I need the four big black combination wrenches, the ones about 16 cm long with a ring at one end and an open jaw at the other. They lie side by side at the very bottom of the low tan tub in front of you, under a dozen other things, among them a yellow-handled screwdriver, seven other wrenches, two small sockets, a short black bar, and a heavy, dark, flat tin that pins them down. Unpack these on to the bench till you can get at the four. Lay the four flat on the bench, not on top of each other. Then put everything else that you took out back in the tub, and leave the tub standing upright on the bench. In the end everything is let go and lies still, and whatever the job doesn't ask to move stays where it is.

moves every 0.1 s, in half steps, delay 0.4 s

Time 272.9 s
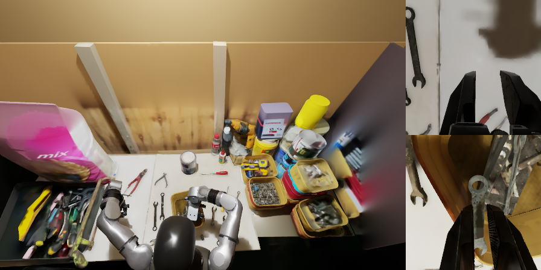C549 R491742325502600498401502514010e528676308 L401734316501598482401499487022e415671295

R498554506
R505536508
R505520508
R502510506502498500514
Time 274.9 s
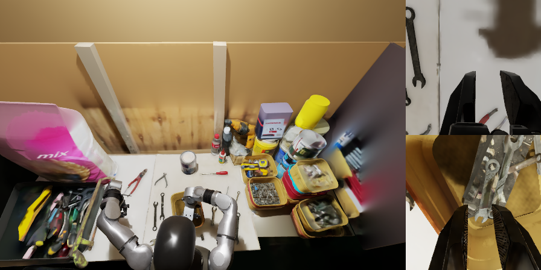C549 R488744325502600496401502514020e525678309 L401734316501598482401499487022e415671295

hold
hold
hold
R518494503
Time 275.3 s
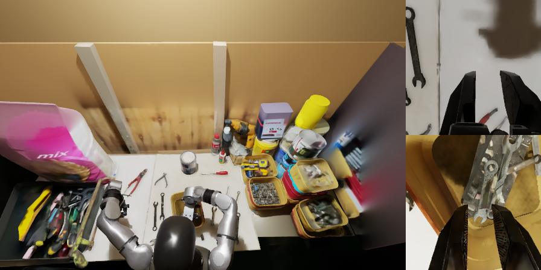C549 R488743325501600496401502514020e525677309 L401734316501598482401499487022e415671295

R537488505496500500500
R559490505494500500500
R571494504490500501500
R569500504490502499500
R571506504490500499506
R577510506490500499506
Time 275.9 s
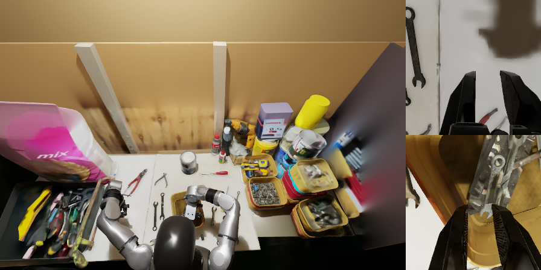C549 R491741326500600496401501515020e528677309 L401734316501598482401499487022e415671295

R577510506492500499500
R568518502492500499500
R558524499492500499500
R550526500494500498500
